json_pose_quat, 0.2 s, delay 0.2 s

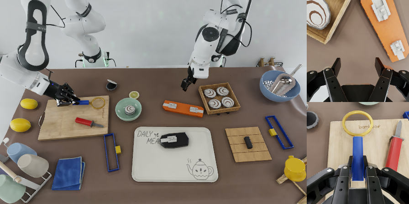R 451 -405 85, -1 65 -76, 100 2 0, 20. L 368 176 87, -6 -9 -99, 67 -74 2, 74. Camera 1044 -44 891, -58 3 -81, 3 100 1
{"right": {"position": [0.451, -0.405, 0.085], "rotation": [0.247, -0.656, -0.670, -0.244], "gripper": 0.020}, "left": {"position": [0.368, 0.176, 0.087], "rotation": [0.030, 0.932, 0.358, -0.046], "gripper": 0.074}}

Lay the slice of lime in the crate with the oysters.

{"right": {"position": [0.451, -0.415, 0.059], "rotation": [0.252, -0.651, -0.674, -0.242], "gripper": 0.000}, "left": {"position": [0.379, 0.102, 0.080], "rotation": [0.013, 0.937, 0.348, -0.031], "gripper": 0.073}}
